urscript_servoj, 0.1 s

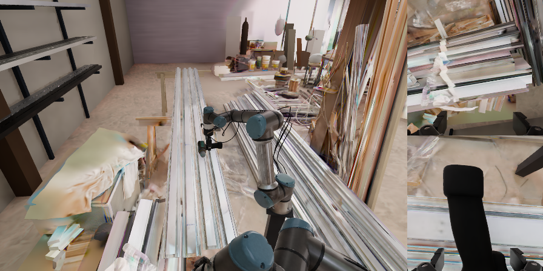R joints 48 -73 92 -108 -90 -63, 526 -684 944, 0 0 -100, -36 93 0, 88. L joints 73 -127 112 -104 -82 -15, 372 442 1188, 51 -1 -86, 0 100 -2, 88. Camera 255 727 1855, 19 -85 -49, -98 -21 0
servoj([0.8298, -1.2806, 1.5997, -1.8900, -1.5787, -1.1059]) # right
rq_move(0) # right
servoj([1.2713, -2.2209, 1.9497, -1.8137, -1.4362, -0.2662]) # left
rq_move(0) # left

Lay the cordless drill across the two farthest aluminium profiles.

servoj([0.8301, -1.2785, 1.6120, -1.9038, -1.5800, -1.1054]) # right
